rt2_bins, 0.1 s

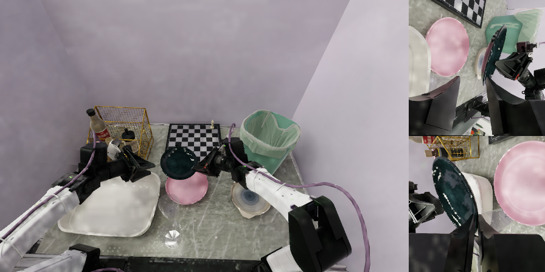R 328 -37 185, 47 74 -49, -5 -53 -85, 4. L 297 150 213, 67 -57 -48, 18 -50 85, 40. Camera -99 -64 803, 70 0 -71, 3 -100 2

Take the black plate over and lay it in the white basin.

0 128 128 128 128 128 128 255 130 125 135 136 121 127 136
